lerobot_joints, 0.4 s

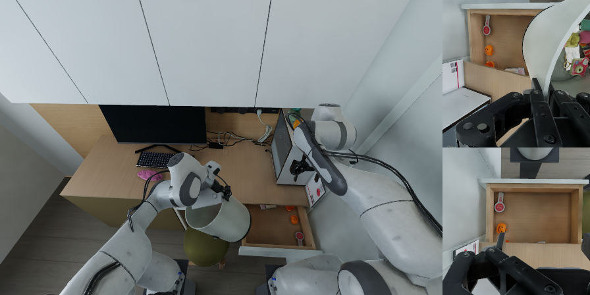R joints 17 -25 -17 -119 -7 77 0, 337 -339 421, -32 0 -95, 0 100 0, 87. L joints -12 -44 -18 -152 -46 117 -10, 277 10 341, 0 -50 -86, -1 86 -50, 9. Camera -79 2 1111, 66 5 -75, 5 -100 -2
{"right_j1.pos": 16.6, "right_j2.pos": -24.8, "right_j3.pos": -16.8, "right_j4.pos": -118.6, "right_j5.pos": -7.2, "right_j6.pos": 76.7, "right_j7.pos": 0.2, "right_grip.pos": 100, "left_j1.pos": -12.4, "left_j2.pos": -44.4, "left_j3.pos": -17.9, "left_j4.pos": -152.2, "left_j5.pos": -45.9, "left_j6.pos": 117.4, "left_j7.pos": -10.3, "left_grip.pos": 10}

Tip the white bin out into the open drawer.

{"right_j1.pos": 16.6, "right_j2.pos": -24.8, "right_j3.pos": -16.8, "right_j4.pos": -118.6, "right_j5.pos": -7.2, "right_j6.pos": 76.7, "right_j7.pos": 0.2, "right_grip.pos": 100, "left_j1.pos": -18.5, "left_j2.pos": -38.8, "left_j3.pos": -15.5, "left_j4.pos": -151.6, "left_j5.pos": -66.8, "left_j6.pos": 124.9, "left_j7.pos": 1.4, "left_grip.pos": 0}
